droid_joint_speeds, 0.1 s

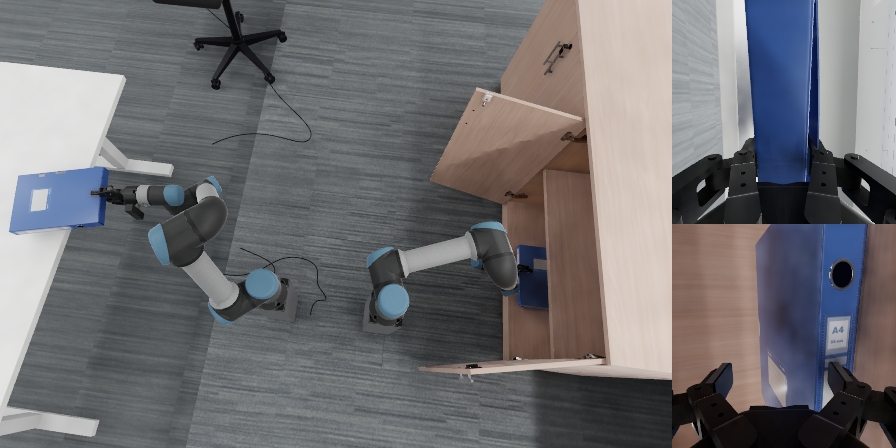R joints -251 -12 76 -44 108 -83, 307 -956 183, 0 -94 -34, 0 34 -94, 85. L joints -140 -66 114 -228 -32 -90, 216 876 823, -14 99 0, 1 1 100, 35. Camera -249 -66 2183, 33 4 -94, 13 -99 0

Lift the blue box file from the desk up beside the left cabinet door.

[-0.03, 0.05, -0.16, 0.11, -0.02, -0.01, 0.00, 0.01, 0.01, -0.01, 0.01, -0.01, 0.03, 1.00]
